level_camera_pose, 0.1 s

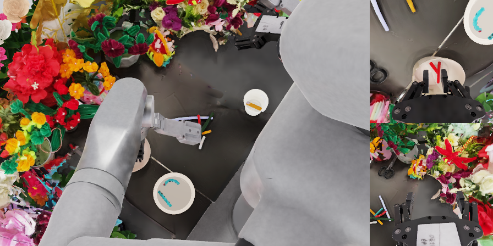R 121 1020 514, -73 56 39, 46 -3 89, 70. L -100 1186 297, 0 100 0, -3 0 -100, 20. Camera 1249, 0 96 28, 100 0 0
R530755379427556539546497589070 L475797324500600500497500400020

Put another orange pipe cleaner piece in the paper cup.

L485796327501600500501500400029
